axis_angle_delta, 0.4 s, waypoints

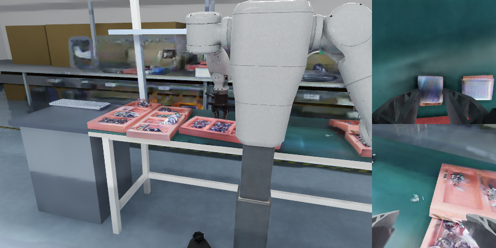R 356 -418 166, 74 28 -61, 36 -93 0, 79. L 525 218 13, 7 -1 -100, -23 -97 0, 25. Camera -859 0 464, 91 28 -32, 29 -96 0

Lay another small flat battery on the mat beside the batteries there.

left position: 0.2 0.1 0.0; rotation: -0.57 -0.42 0.70 0.2; gripper: 4.1
